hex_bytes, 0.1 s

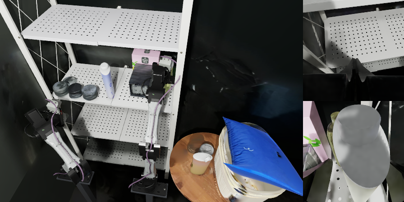R 90 725 893, 34 5 94, 94 0 -34, 80. L -470 893 723, 30 28 91, 95 0 -31, 0. Camera 1234, 0 73 68, 100 0 0

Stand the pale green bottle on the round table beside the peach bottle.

7F980081A800800800157800800800800800800FFF
